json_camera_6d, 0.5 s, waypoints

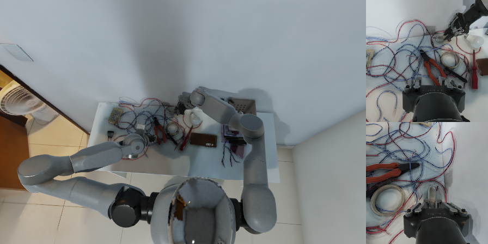R -58 -70 1354, -50 21 84, 5 -96 27, 18. L -186 75 1184, 12 -9 99, 97 22 -9, 47. Camera 1255, 0 -37 -93
{"right": {"position": [-0.058, -0.070, 1.354], "rotation": [-0.866, -0.174, -0.468, 0.048, -0.962, 0.268], "gripper": 0.018}, "left": {"position": [-0.186, 0.075, 1.184], "rotation": [0.210, -0.971, -0.116, 0.971, 0.221, -0.094], "gripper": 0.047}}

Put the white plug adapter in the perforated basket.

{"right": {"position": [-0.073, -0.066, 1.344], "rotation": [-0.662, -0.266, -0.701, 0.086, -0.956, 0.282], "gripper": 0.003}, "left": {"position": [-0.186, 0.075, 1.184], "rotation": [0.208, -0.971, -0.116, 0.971, 0.219, -0.093], "gripper": 0.048}}
